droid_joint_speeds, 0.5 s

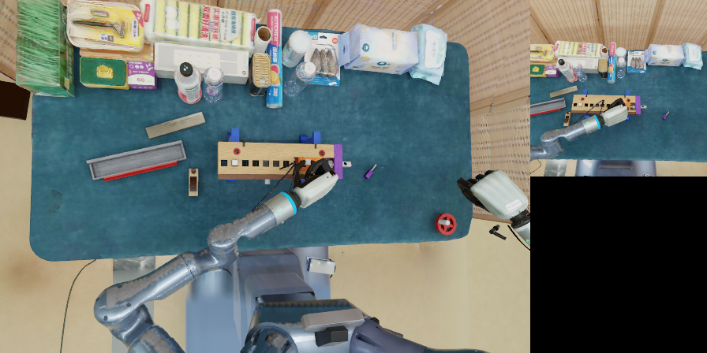R joints 11 -42 23 -76 45 -62 -153, 344 -430 237, -1 17 -99, 74 67 11, 0, tips -12 101 102, -34 106 135, -40 78 98, -55 78 85, -68 79 71. L joints -36 -97 -47 -100 -4 0 -164, 420 -16 192, 73 -1 -68, -1 -100 0, 13, tips -7 100 110, 11 112 144, 17 79 86, 33 80 75, 51 81 70. Camera 352 246 948, 4 -20 -98, -1 -98 20

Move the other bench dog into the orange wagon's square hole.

[0.00, 0.00, 0.00, 0.00, 0.00, 0.00, 0.00, 1.00, 0.000, 0.000, 0.000, 0.000, 0.000, 0.000, 0.000, 0.000, 0.000, 0.000, 0.000, 0.000, 0.000, 0.000, 0.000, 0.00, -0.01, 0.00, 0.01, 0.01, -0.01, 0.01, 1.00, 0.000, 0.000, 0.000, 0.000, 0.000, 0.000, 0.000, 0.000, 0.000, 0.000, 0.000, 0.000, 0.000, 0.000, 0.000]
